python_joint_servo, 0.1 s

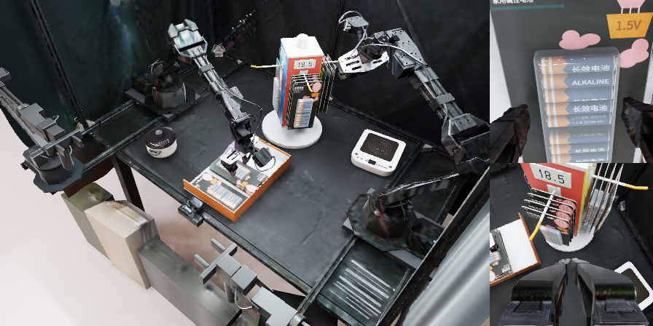R joints -26 -32 14 1 71 0, 131 -190 355, 23 55 -80, 92 -40 0, 0. L joints -14 33 -10 0 67 -15, -119 -1 44, 0 2 -100, -100 -4 0, 55. Camera -758 -557 963, 53 44 -73, 64 -77 0
right.servo_j([-0.459, -0.552, 0.251, 0.017, 1.231, 0.001])
right.gripper.move(0.000)
left.servo_j([-0.248, 0.582, -0.171, -0.007, 1.169, -0.253])
left.gripper.move(0.055)

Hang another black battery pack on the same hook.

left.servo_j([-0.248, 0.591, -0.160, -0.006, 1.146, -0.251])
